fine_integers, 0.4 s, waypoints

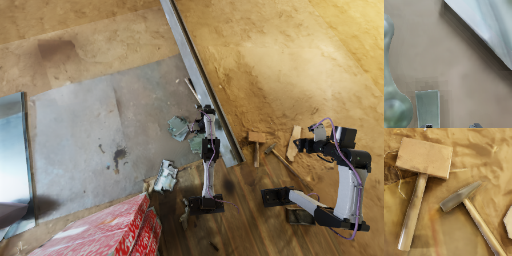R 271 -274 418, 45 0 -89, 0 -100 0, 90. L 470 246 82, -16 48 -86, 97 22 -6, 16. Camera 147 304 1204, 30 -3 -95, -10 -100 0
27050,-27425,41828,30569,-46,7229,8960,46959,24638,8235,-16792,-20750,-3818,1634

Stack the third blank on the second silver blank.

27040,-27413,41836,30573,-44,7230,8960,45488,23979,6435,-16295,-20589,-3521,0
